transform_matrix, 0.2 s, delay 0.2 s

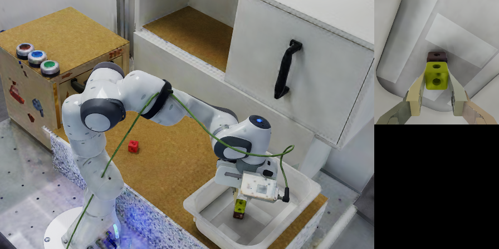R 288 -388 62, -10 -6 -99, 51 -86 0, 33. Camera -634 -852 1275, 59 47 -66, 67 -74 7
matrix: 0.854 0.511 -0.097 0.288 0.507 -0.860 -0.057 -0.388 -0.113 0.000 -0.994 0.062; gripper: 0.033

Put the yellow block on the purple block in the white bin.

matrix: 0.855 0.511 -0.091 0.287 0.508 -0.860 -0.053 -0.389 -0.105 -0.001 -0.994 0.062; gripper: 0.046
